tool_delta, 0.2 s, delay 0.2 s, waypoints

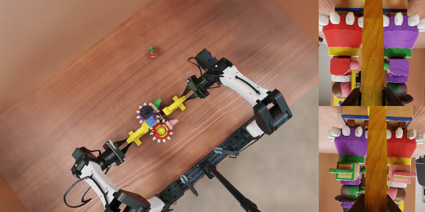R 102 1117 136, -68 52 -52, 62 1 -79, 16. L -129 1122 -45, 67 49 55, -63 0 78, 16. Camera 1273, 0 100 9, 100 0 0

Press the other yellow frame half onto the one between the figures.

R501501504499499501484 L499499502500500501484
